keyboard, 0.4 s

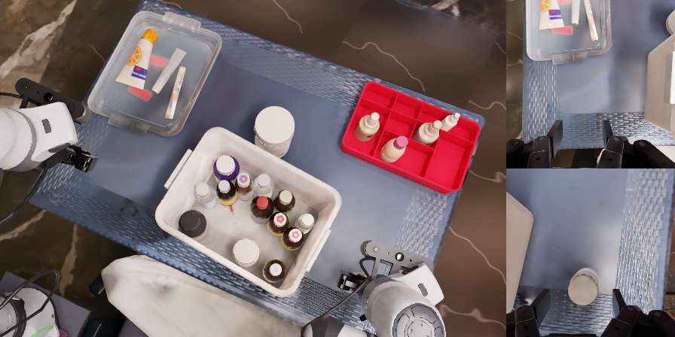R 235 969 12, 6 98 19, 95 0 -31, 71. L -332 829 250, 11 97 20, 90 -2 -43, 48. Camera 1113, 0 97 26, 100 0 0

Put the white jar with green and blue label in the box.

R> x1 L> a15 r5 w3 i1
